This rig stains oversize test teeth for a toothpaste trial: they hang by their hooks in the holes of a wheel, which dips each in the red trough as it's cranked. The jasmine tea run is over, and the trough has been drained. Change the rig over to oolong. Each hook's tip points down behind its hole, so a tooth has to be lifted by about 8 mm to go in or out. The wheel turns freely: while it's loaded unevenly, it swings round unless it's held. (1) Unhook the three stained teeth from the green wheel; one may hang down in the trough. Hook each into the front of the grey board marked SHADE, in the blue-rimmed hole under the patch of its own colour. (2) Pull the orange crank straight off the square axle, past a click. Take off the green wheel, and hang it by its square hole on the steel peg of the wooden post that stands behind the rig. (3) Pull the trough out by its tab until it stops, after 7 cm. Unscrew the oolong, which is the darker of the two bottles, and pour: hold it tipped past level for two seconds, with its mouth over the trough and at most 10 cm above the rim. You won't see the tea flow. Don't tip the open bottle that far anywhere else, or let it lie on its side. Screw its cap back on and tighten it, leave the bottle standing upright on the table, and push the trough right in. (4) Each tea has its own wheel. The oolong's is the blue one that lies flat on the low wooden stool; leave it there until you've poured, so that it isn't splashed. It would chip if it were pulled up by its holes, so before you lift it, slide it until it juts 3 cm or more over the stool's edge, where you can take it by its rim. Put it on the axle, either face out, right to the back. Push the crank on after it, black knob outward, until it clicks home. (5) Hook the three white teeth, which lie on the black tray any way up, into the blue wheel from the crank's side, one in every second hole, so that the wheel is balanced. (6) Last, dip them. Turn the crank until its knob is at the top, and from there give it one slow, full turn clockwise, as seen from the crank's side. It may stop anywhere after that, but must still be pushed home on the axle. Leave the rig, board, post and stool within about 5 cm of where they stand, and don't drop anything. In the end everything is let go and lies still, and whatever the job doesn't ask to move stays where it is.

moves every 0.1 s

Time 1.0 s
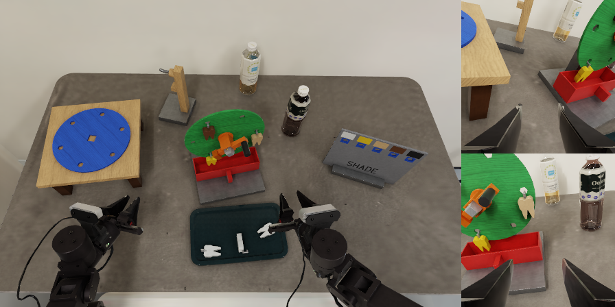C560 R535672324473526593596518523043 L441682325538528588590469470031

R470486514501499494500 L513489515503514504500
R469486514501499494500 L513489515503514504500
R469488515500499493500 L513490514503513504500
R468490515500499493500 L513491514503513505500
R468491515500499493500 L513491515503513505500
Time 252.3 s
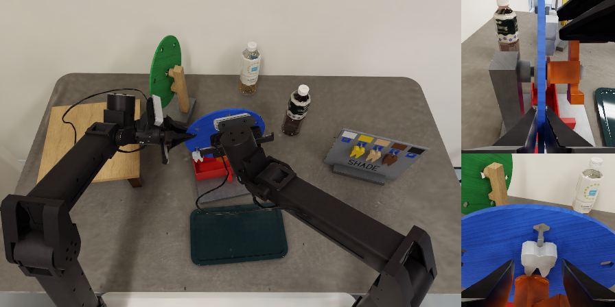C560 R500658361479546587597499524041 L479667361591537520522499403005

R512499471507501502500 L500500502
R513500475510501503500 L499500502
R516501477511501504500 L499500502
R514499479511500504500 L499500502
R511497482511500503500 L500500502
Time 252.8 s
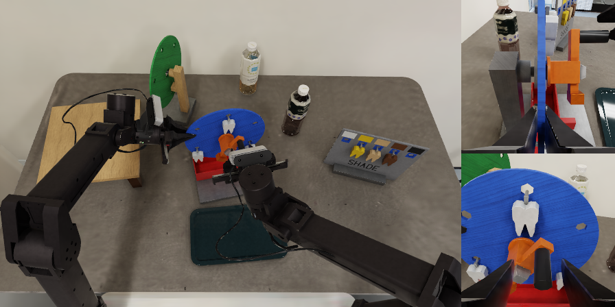C560 R508659347478532592597499523041 L479667361591537520522499403005

R508498486510500503500 L500500502
R506499489508500502500 L499500502
R505499491507500502500 L499500502
R504499492506500502500 L500500502
R502499496504500501500 L500500502
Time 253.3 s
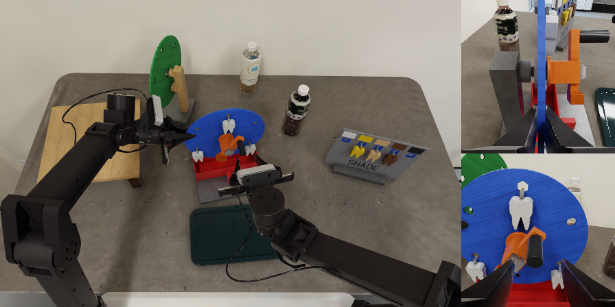C560 R511660342478521595597499523041 L479667361591537520522499403005

R499500498504500501500 L499500502
R497504499504500501500 L500500502
R497506499504500501500 L500500502
R497505500505500501500 L499500502
R498502499504500501500 L500500502
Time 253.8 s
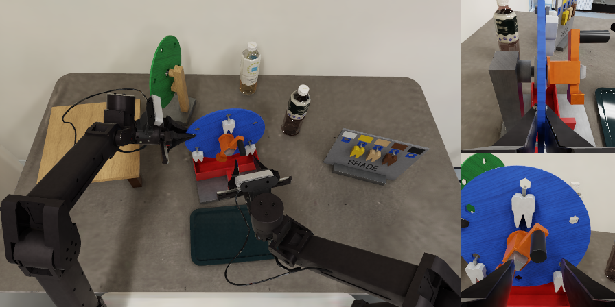C560 R510663342478516596597499523041 L479667361591537520522499403005

L500500502
R500498499 L499500502
L499500502
L500500502
L500500502
L499500502
L499500502
L500500502
L500500502
L499500502
L499500502
L500500502
L500500502
R499500508499500500494 L499500502
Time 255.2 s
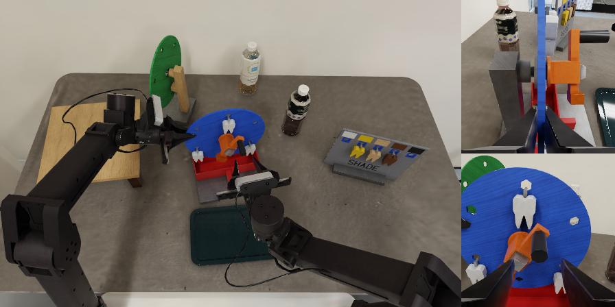C560 R510662342478514596597499523040 L479667361591537520522499403005

R498501514499500500494 L499500502
R498502515 L500500502
R497502512 L500500502
R497500510 L500500502
R497500509 L499500502
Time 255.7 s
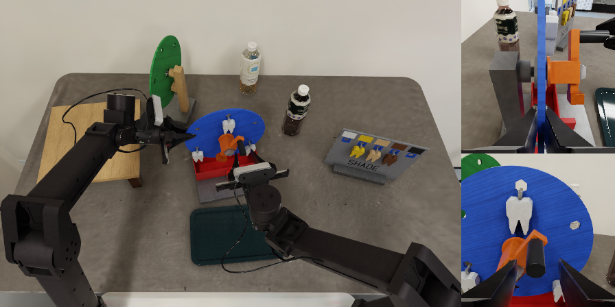C560 R509663347478515596598499522036 L479667361591537520522499403005

R498500508 L499500502
R498500508 L500500502
R497500509 L500500502
R497500507 L499500502
R498499503 L499500502
